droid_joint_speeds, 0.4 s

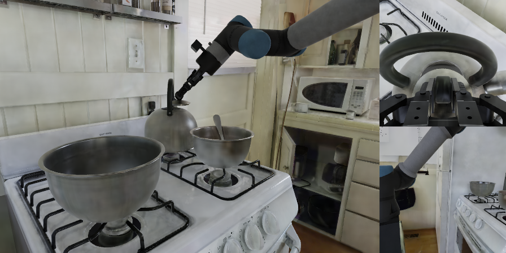R joints -222 -45 61 -122 -50 -65, 812 -337 236, 59 33 -73, 49 -87 0, 16. Camera 392 366 315, 47 -85 -23, -88 -48 0

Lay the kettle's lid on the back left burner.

[-0.04, -0.06, 0.05, 0.05, 0.01, -0.06, 1.00]
